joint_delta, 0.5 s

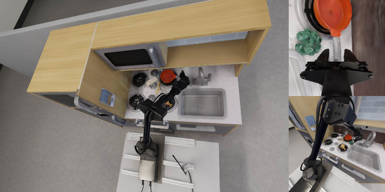R joints -27 33 3 60 31 18, 437 -162 60, 64 12 -76, 77 -11 63, 32. Camera -6 -250 922, 33 33 -88, 10 -94 -31

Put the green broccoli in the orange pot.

R482447548456543256501
